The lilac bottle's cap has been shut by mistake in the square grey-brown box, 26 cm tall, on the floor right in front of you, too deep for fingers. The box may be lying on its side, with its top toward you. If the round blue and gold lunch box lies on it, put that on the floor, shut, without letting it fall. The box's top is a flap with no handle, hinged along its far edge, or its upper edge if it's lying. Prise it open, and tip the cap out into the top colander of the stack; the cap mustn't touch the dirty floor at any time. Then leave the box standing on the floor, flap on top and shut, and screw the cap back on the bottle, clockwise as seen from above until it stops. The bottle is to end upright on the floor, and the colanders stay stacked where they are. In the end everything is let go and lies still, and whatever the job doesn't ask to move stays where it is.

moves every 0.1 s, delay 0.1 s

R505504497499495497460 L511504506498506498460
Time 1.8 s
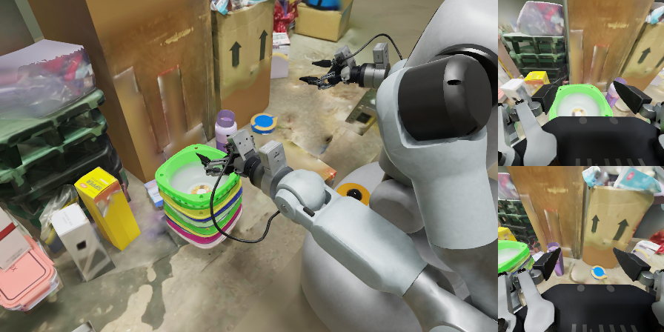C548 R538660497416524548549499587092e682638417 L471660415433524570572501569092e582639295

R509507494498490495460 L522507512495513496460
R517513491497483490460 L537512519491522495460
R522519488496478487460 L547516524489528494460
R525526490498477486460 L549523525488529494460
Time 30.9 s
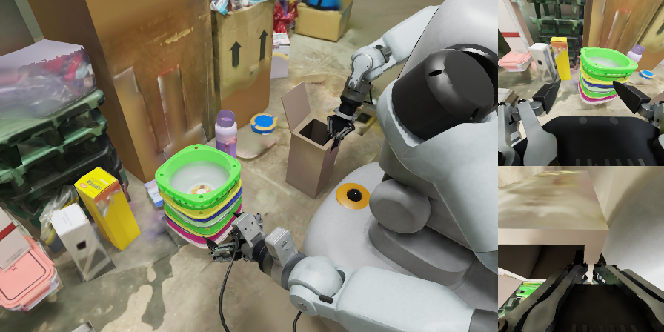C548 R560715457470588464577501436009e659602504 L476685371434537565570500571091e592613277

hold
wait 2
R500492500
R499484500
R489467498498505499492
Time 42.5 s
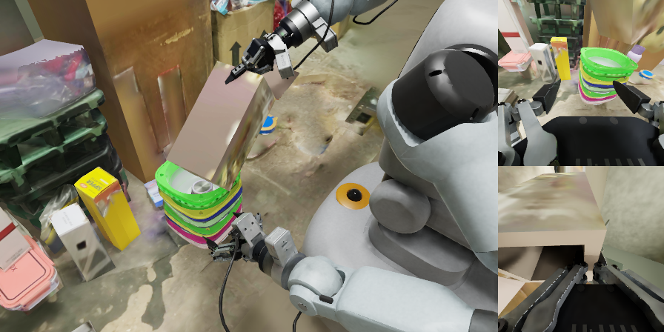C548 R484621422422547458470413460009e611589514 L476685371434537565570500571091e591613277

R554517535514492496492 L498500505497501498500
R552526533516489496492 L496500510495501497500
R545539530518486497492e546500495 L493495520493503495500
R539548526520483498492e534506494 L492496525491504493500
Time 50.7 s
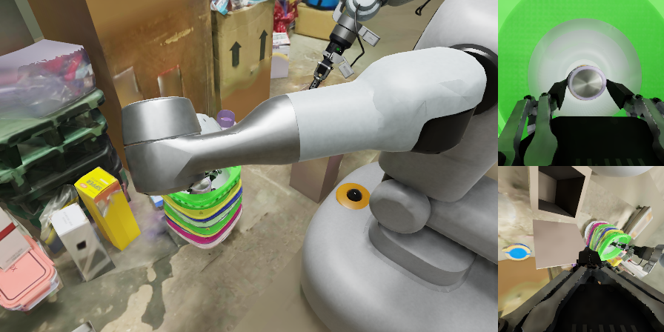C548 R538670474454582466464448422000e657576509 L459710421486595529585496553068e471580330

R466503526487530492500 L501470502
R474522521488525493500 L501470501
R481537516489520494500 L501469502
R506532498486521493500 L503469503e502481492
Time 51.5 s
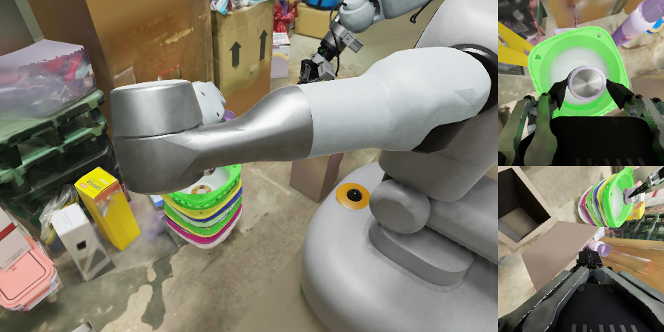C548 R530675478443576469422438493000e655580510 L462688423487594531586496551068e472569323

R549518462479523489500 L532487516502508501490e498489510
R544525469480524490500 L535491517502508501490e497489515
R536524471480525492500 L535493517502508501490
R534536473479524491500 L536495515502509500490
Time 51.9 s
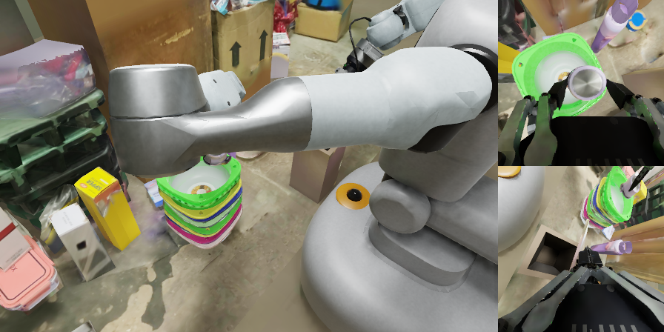C548 R547681464441573467420453538000e668579504 L474683429488593535591496542068e472565326

R531544477480523491500 L535495515502509501490
R523544486485517493500 L535495516503508501490
R517541492490511495500 L536496517503509501490
R508527498495505497500 L535498516502509501490
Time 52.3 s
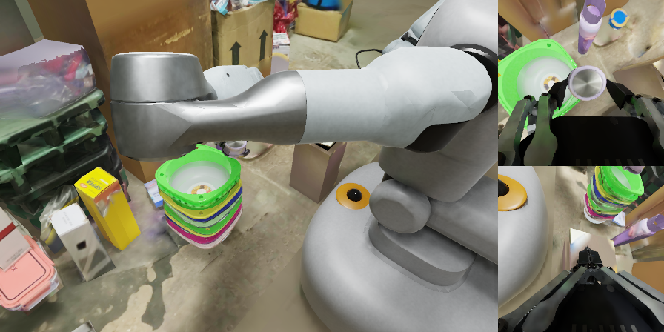C548 R556694456438570466431471567000e668582503 L486681435491592538595496532068e471565331

R506517500 L535498516502508501490
R502507502e501505499 L535498516502508500490
R503504501e503504498 L535498516502509500490
R503498502 L534499517503509501490
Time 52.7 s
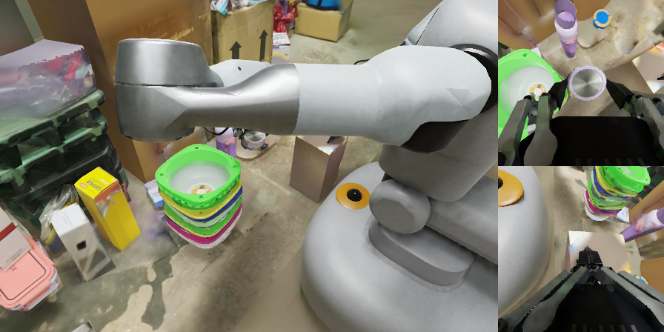C548 R557701455437570465434476571000e666585504 L501680442495591542598497519068e469566340

R503492502 L534500516503508501490
R500485509 L535501515502508501490
R497482515 L535501516502509501490
R494480532501497497500 L535502516502509501490
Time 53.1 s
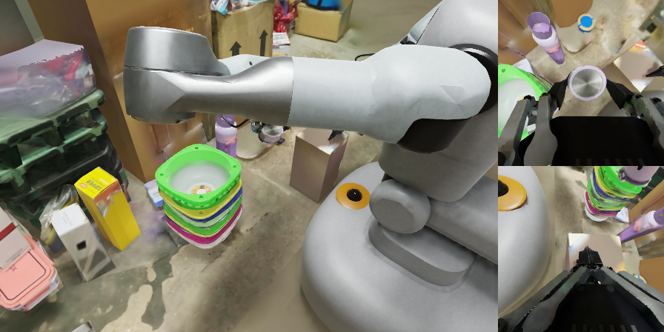C548 R557697457438570465433477571000e668583503 L514681449498589546600498507068e469568350

R493478543501494494500 L533503516502508501490
R491483558503491491500 L533504516503508501490
R495491561503488488500 L532504516503508501490e503518523
R494494563503487488500 L532505515502508501490e504519523
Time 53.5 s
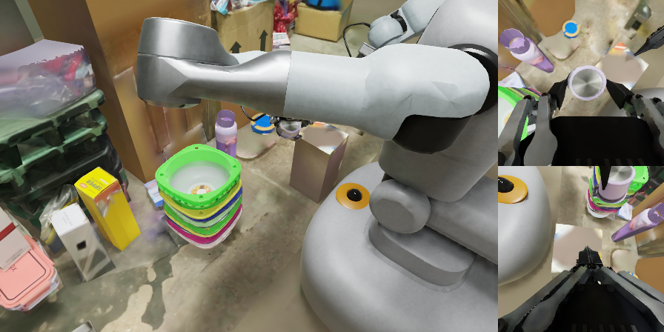C548 R556689471452577458423485562000e667580504 L528682455503587549600500495068e470572362

R493494563503488488500 L533505516502508501490
R494495552502491490500 L526504513502506501490
R495496540502494493500e475510509 L518503510501504500490
R499499522501497496500e489508503 L508501506
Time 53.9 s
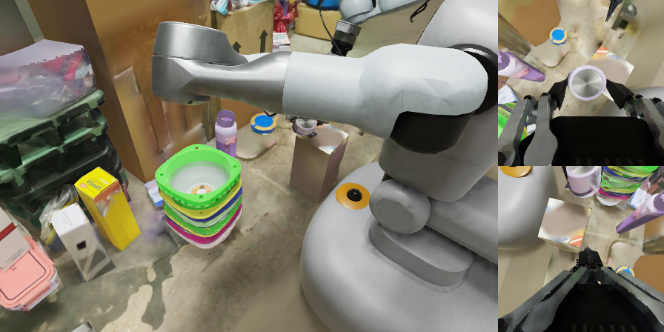C548 R554687491472584453412496547000e656583510 L539684460507586550599501485068e472577371

R499501509 L502499503
R502503501
R502502501
R502502501
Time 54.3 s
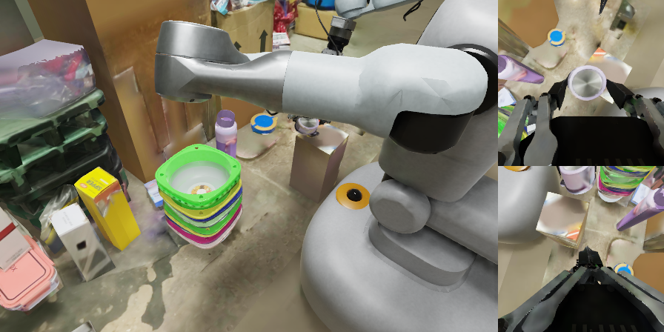C548 R553686495474585453411498546000e653584510 L541684461507586551599501484068e473578373

R502502501
R502501501
R502501501
R502501501
R502502501
R502502501
R502501501
R502501501
hold
R501501501500500499540 L509509507
R501501501500500499540 L517516512
R500501501500501500540 L518516510
R501501501500501500540 L512513509
R501501501500500500540 L510512508e506520508
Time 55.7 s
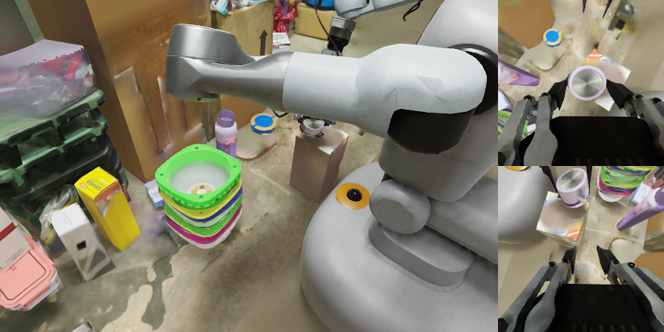C548 R553687495474585453411498545037e653584510 L546688465507586550599501483068e475582379

R501500500500500500540 L510511507e505522505
R501500500500500500530 L508509505
R501501500500500499517 L506506505
R501501501500500499507 L504504503
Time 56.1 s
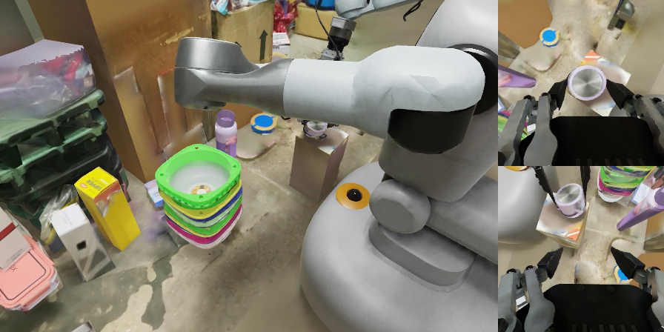C548 R554687495474585453411498545088e653584510 L549693467507586550599501484068e477589381

L502505502e502512498
L502507502e501515496
L501509500
L500507501
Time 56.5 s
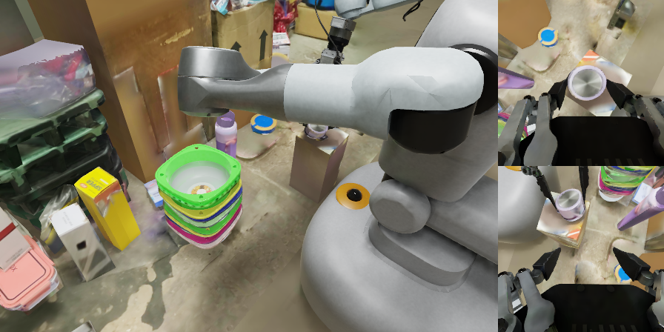C548 R554687495475585453411498545092e653585510 L550695468507586550599501484068e478593381

L500505501
L501503500
L502502499e501506498
L502501499e500505498
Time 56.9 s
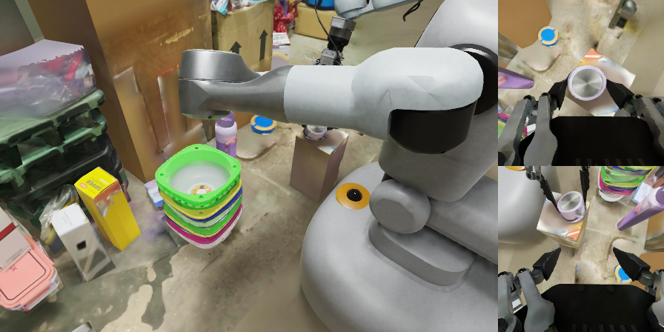C548 R554687495475585453411498545092e653585510 L550696469507586551599501484068e478594381

hold
hold
hold
L500500500500500501524
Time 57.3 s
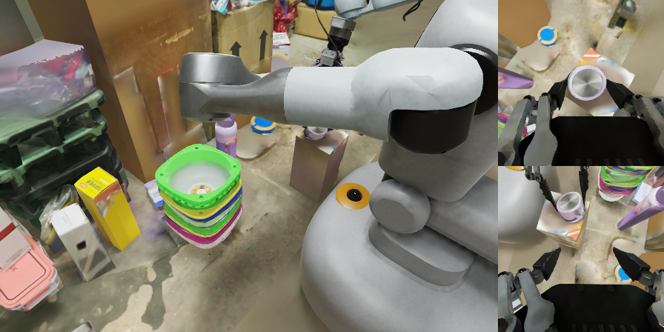C548 R554687495475585453411498546092e653585510 L550697468507586550599501484068e478595381

L501500500500500501524
L502500500500501500522
L502500499500501499510
hold
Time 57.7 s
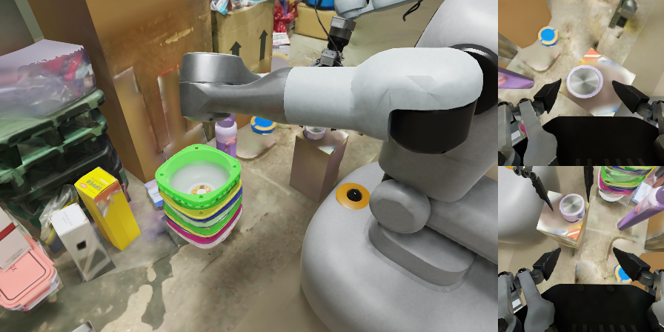C548 R554687495475585453411498546092e653585510 L550697468507586550599502484090e478595381

hold
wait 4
L500494498
L500487496
L496475492501498500500
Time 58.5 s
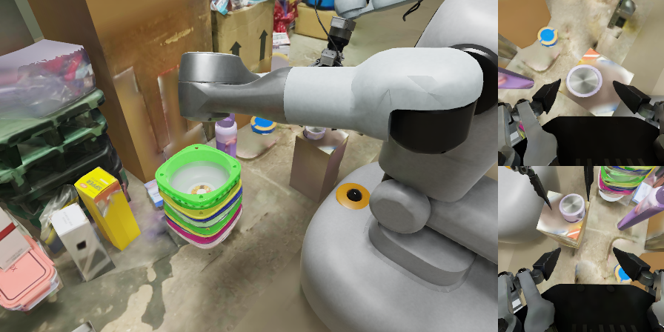C548 R554687495475585453411498546092e653585510 L550695468507586551599501483091e477594379

L492468489502498500500
L476476484505494500500
L461488479507489500500
R499500488502495499500 L452498474507486500500e489509439
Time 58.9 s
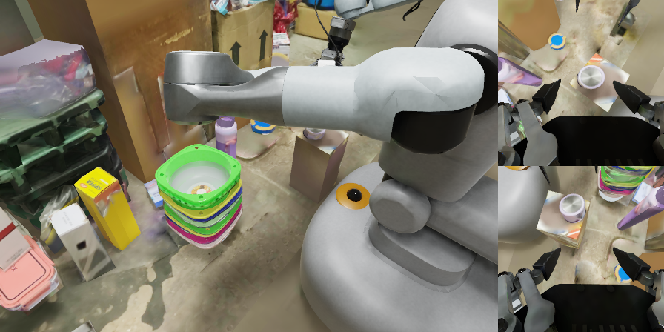C548 R554687495475585453411498546092e652585511 L542685463503583556600503491091e473590370

R497499476505490498500 L454499474508487500500e494511437
R493497453507482497500 L464500479506490500500
R492497441508477496500 L474500484504492500500
R491499442505483497500 L489500493502496500500
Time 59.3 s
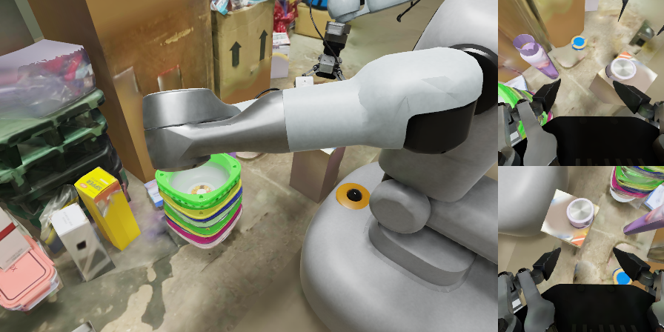C548 R553687485486590458405499530092e648585512 L524684455492577564600504508091e470591349

R493502452502491499500 L497501496
R497504468501496500500e491510500
R499503476e495510499
R499501487
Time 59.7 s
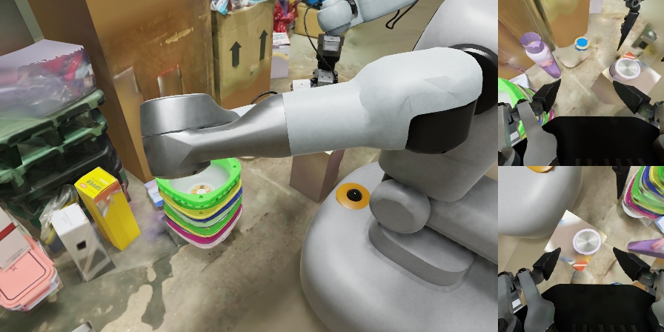C548 R550688469493592461402500518092e640588514 L523684454491576564599503510091e470591346

R500500494
hold
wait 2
R498510499
R497517500
